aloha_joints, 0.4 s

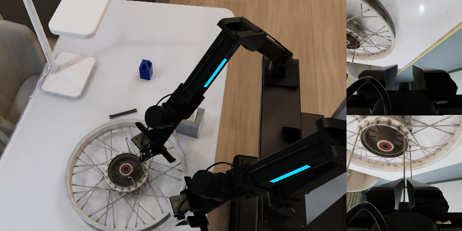R joints 44 132 86 1 -1 -5, 412 156 200, 47 52 -71, -75 66 -1, 2. L joints 11 67 16 6 -8 -11, 274 332 239, 63 29 -72, -41 91 0, 25. Camera 246 607 1218, 8 -52 -85, -99 -15 0
[0.184, 1.176, 0.285, 0.098, -0.144, -0.193, 0.30, 0.764, 2.312, 1.504, 0.023, -0.024, -0.094, 0.03]

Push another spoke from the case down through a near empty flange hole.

[0.184, 1.176, 0.285, 0.098, -0.144, -0.193, 0.32, 0.764, 2.327, 1.507, 0.026, -0.032, -0.102, 0.00]
